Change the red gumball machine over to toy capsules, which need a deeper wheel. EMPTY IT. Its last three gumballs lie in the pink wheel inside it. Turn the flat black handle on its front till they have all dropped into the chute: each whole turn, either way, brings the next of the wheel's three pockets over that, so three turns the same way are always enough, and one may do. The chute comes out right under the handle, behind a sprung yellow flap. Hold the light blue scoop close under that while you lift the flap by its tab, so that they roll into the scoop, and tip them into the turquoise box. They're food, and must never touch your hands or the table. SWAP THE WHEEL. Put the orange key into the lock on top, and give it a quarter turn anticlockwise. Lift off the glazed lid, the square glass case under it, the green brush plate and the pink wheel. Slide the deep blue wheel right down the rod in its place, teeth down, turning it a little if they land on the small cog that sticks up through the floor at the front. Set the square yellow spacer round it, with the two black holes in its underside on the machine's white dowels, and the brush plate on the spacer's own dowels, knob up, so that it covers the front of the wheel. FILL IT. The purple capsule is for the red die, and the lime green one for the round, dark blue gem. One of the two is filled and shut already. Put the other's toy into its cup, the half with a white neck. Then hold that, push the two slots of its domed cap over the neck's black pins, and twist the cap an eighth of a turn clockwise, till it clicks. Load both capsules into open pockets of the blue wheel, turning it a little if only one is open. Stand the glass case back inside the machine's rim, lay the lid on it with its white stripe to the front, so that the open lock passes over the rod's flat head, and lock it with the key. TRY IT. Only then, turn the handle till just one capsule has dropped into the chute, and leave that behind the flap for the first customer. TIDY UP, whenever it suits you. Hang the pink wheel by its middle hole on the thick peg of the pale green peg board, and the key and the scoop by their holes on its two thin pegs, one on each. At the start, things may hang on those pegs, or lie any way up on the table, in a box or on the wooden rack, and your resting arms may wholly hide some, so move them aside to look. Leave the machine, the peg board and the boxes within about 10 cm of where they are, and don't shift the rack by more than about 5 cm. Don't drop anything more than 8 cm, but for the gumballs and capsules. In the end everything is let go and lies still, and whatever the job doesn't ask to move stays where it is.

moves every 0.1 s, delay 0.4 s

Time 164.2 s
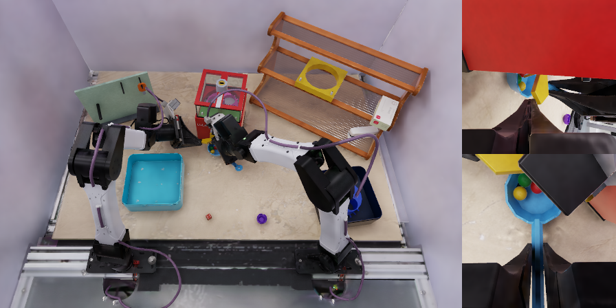C562 R498734374467583546580498560012 L478729386588537530543412480000

L506495499
L506495499
L506495499
L506495499
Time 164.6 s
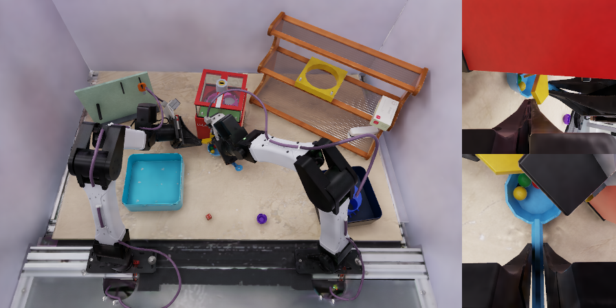C562 R498734374467582546580498560012 L478729386588537530543412480000

L506495499
L506495499
L506495499
L507497501503502498500
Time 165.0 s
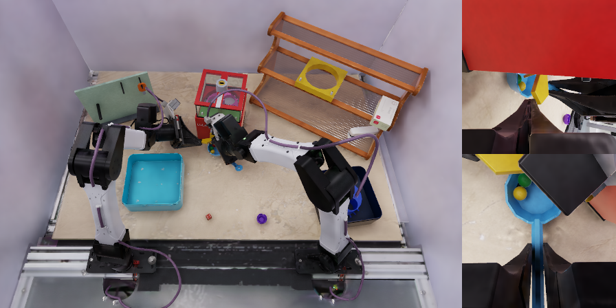C562 R498734374467582546580498560012 L478729386588537530543412480000

L507499502504502498500
L507505504503502498500
L507511507503502498500
L507517507502503499500
L507522508502503499500
L501519506501504499500
L494514503501503499500
L486510502
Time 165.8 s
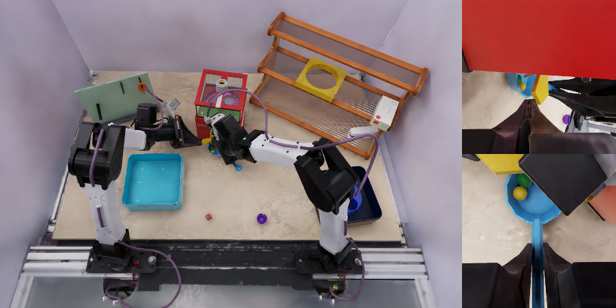C562 R498734374467582546580498560012 L479729386588536531543412480000

L480509501499502499500
L480504500
L478499501497500499500
L479492503
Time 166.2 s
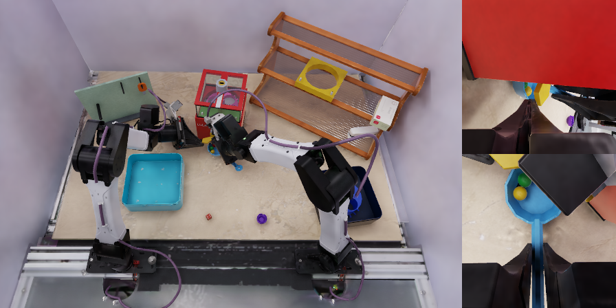C562 R498734374467582546580498560012 L480732386589536529543412479000

L481485504
L482479506
L483478508502500501500
L483483507
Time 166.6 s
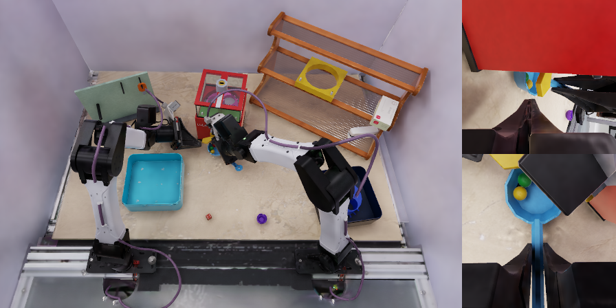C562 R498734374467582546580498560012 L477731385589535527541411481000

L483488506501499501500
L484495505
L486498505
L487500506
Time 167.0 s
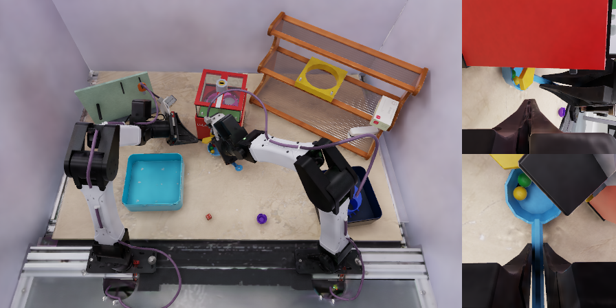C562 R498734374467582546580498560012 L475724386590535528541411479000

L488501506
L488502507
L488502507
L488501507
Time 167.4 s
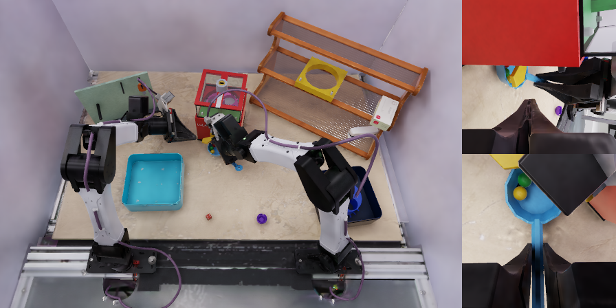C562 R498734374467582546580498560012 L474720386589535528541411479000

L488502507
L489502506
L494504502
L498506499
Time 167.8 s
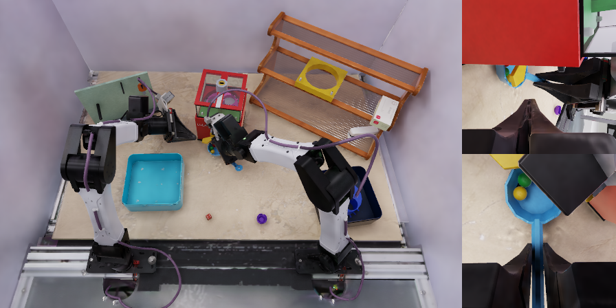C562 R498734374467582546580498560012 L474720386589535527541411479000

L501506498
L501506499
L501505499
L501505499
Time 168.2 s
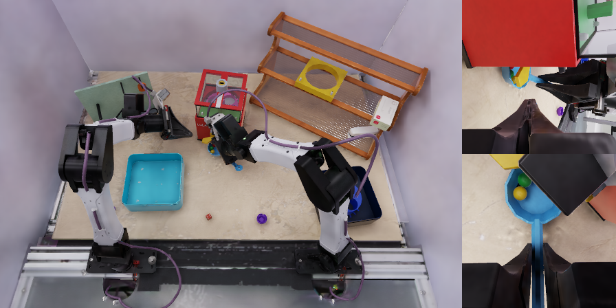C562 R498734374467582546580498560012 L471719388589535529542412477000

L501505499
L501504500
L501502500
hold
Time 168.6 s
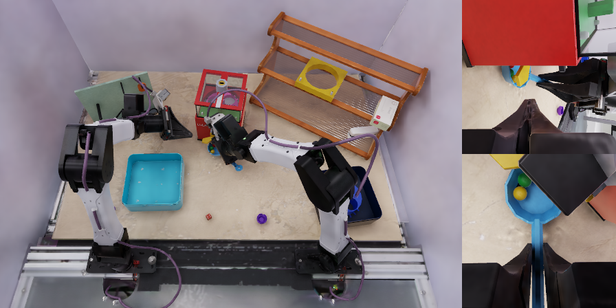C562 R498734374467582546580498560012 L471719388589535529542412477000

hold
hold
R501500496500501500490 L498496492497499501500
R501499493500502501490 L495493484494498503500
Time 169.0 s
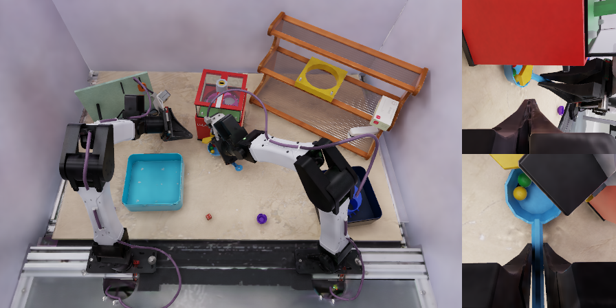C562 R498734374467582546580498560012 L471721388589535529542412479000

R503498484 L485480474492494507500
R505498475 L475466467493490511500
R512497463498501498490 L460458465495485516500
R518494456496501495490 L450460467495481520500
R511478460497500496490 L442473469492477523500
R504463464498500496490 L438486468488475525500
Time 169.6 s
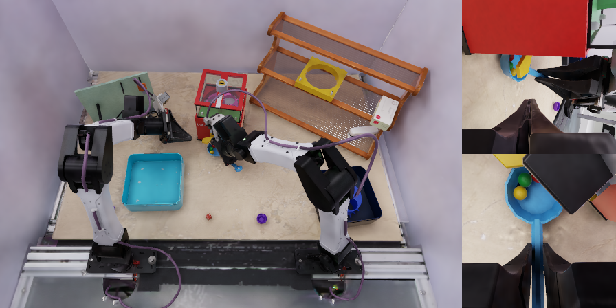C562 R498734373467583546580499560012 L470719384588538527543411485000

R494453468500499498490 L433494471487473527500
R486447471501499499490 L429494474488471528500
R475449474502500501490 L425491479490470529500
R470455474502501501490 L423488482492470530500
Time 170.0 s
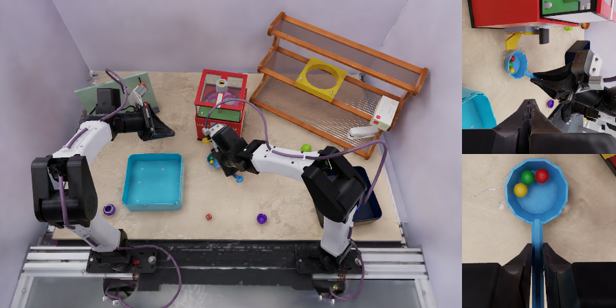C562 R498730360467584542577499564012 L455700377573552544560420495000

R465468474501502500490 L422489484492469531500
R461479476501502498490 L420490484492469531500
R458495479499503496490 L422491484492469530500
R459508481499503494490 L423489485493469529500
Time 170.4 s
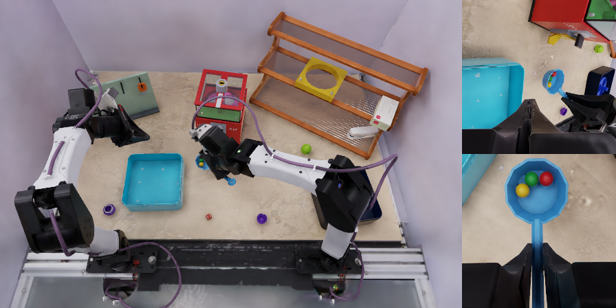C562 R489717353462583542573499568012 L438697372549568554573434517000

R459514481498504495490 L434489487494473525500
R458513483498504496490 L444489489496476521500
R456508481490501504490 L459491491497482515500
R455505479482498511490 L470494493498486511500
